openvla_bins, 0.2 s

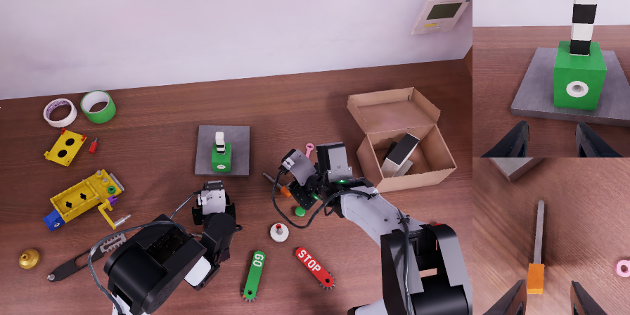R 147 67 930, -39 -1 92, 69 -66 29, 32. L -60 77 931, -9 -75 66, 100 -9 3, 33. Camera 919, -2 -47 -88

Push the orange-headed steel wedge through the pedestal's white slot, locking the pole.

128 129 128 128 128 129 87 128 128 128 128 128 128 92
